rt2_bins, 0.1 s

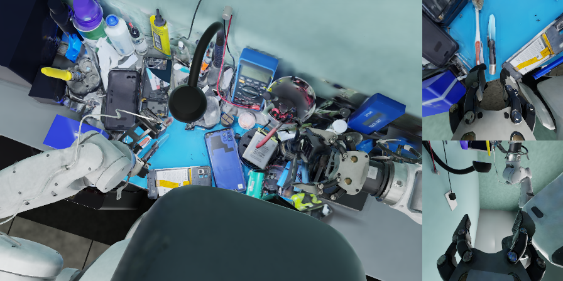R 308 -107 329, 1 100 -5, -99 0 -12, 96. L 239 222 56, 16 -8 -98, -42 -91 0, 29. Camera 174 16 1004, 17 5 -98, 29 -96 0

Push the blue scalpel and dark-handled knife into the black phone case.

0 128 128 128 128 128 128 50 128 128 128 128 128 128 195
